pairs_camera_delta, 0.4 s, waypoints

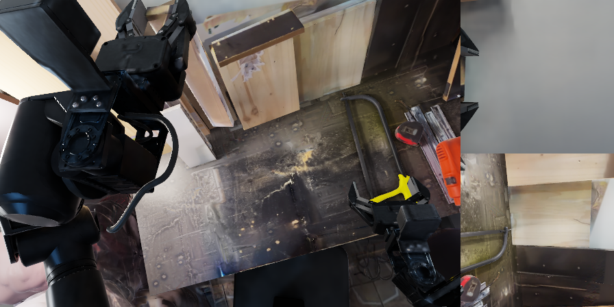R 333 53 575, 6 -79 62, 96 -12 -24, 107. L -88 -183 327, 11 -92 37, 97 3 -23, 52. Camera 852, -22 -20 -96

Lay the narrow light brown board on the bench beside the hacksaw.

R: position x=-104 y=-51 z=+23 rotation rx=+26.1 ry=+1.3 rz=+3.7 | L: position x=+122 y=+27 z=+57 rotation rx=+1.0 ry=+1.3 rz=+6.9 grip=-41
